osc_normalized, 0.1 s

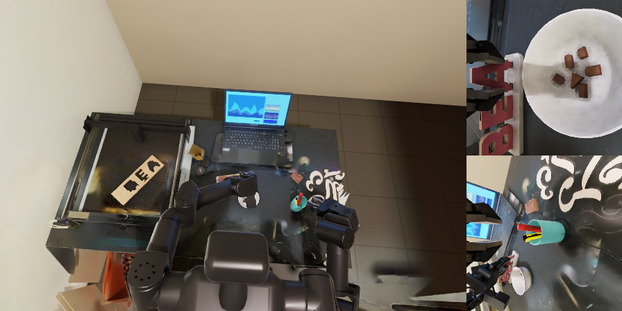R 377 -340 206, 51 42 -75, -62 78 2, 26. L 523 -35 54, 46 9 -88, -20 98 0, 39. Camera 55 17 1363, 41 1 -91, 8 -100 2

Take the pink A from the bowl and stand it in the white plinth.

[0.000, 0.000, 0.000, 0.000, 0.000, 0.000, 0.51, 0.008, 0.001, 0.008, 0.002, -0.040, 0.014, 1.00]
